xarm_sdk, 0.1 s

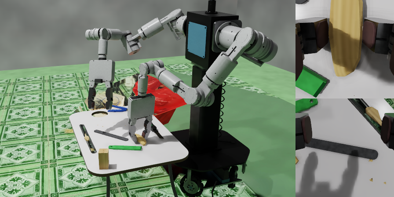R 625 -150 192, 18 35 -92, 74 -67 -11, 101. L 424 -19 15, 3 -13 -99, -99 -15 -1, 54. Camera 982 1680 921, -32 -88 -34, -94 34 0
right.set_servo_cartesian([625.0, -149.9, 191.8, -173.2, -21.9, 45.2])
right.set_gripper_position(850)
left.set_servo_cartesian([424.3, -18.8, 14.9, -179.4, -7.6, -81.5])
left.set_gripper_position(446)

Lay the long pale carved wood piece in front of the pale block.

right.set_servo_cartesian([625.2, -149.8, 191.9, -173.2, -21.9, 45.2])
right.set_gripper_position(847)
left.set_servo_cartesian([422.3, -20.5, 14.1, -179.8, -7.8, -81.3])
left.set_gripper_position(400)
